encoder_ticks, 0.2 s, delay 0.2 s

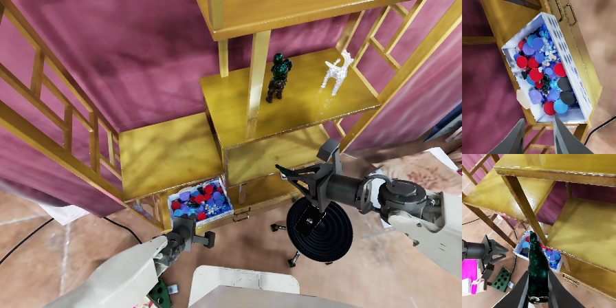R joints -14 -66 47 136 -71 -29 -8, 376 -61 594, 40 74 -54, 75 -60 -27, 16. L joints -27 47 -30 -114 -46 30 26, 299 220 279, 51 -14 -85, -85 3 -52, 26. Torso joints -298. Base. Head 6 62. Camera 155 65 1099, 47 5 -88, 10 -99 0
1888,1297,2587,3596,1237,1723,1953,16,1745,2586,1708,752,1528,2384,2346,26,-298,0,0,2048,2115,2753

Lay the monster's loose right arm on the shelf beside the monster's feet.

1892,1275,2543,3626,1256,1726,1892,12,1786,2557,1706,828,1548,2372,2378,28,-298,0,0,2048,2115,2754
